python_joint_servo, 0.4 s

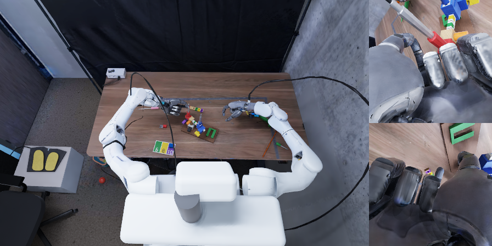R joints -33 -67 -32 -98 2 13 39, 514 -197 156, -27 39 -88, -96 -20 21, 36, tips -54 -142 240, -50 -186 240, -25 -147 137, -3 -149 133, 15 -155 126. L joints -2 45 57 -79 -99 67 5, 577 40 206, -18 -98 -5, -3 5 -100, 0, tips -60 166 218, -65 171 223, -35 153 129, -16 156 127, 5 164 120. Camera -160 41 1321, 48 2 -88, -1 -100 -2
right.servo_j([-0.580, -1.173, -0.559, -1.716, 0.043, 0.228, 0.689])
right.gripper.move(0.036)
right.move_thumb(-0.054, -0.142, 0.240)
right.move_index(-0.050, -0.186, 0.240)
right.move_middle(-0.025, -0.147, 0.137)
right.move_ring(-0.003, -0.149, 0.133)
right.move_little(0.015, -0.155, 0.126)
left.servo_j([-0.036, 0.785, 1.000, -1.378, -1.729, 1.173, 0.087])
left.gripper.move(0.000)
left.move_thumb(-0.060, 0.166, 0.218)
left.move_index(-0.065, 0.171, 0.223)
left.move_middle(-0.035, 0.153, 0.129)
left.move_ring(-0.016, 0.156, 0.127)
left.move_little(0.005, 0.164, 0.120)

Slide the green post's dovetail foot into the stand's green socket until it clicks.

right.servo_j([-0.606, -1.264, -0.525, -1.823, 0.006, 0.070, 0.685])
right.gripper.move(0.038)
left.servo_j([-0.083, 0.786, 1.087, -1.387, -1.776, 1.137, 0.092])
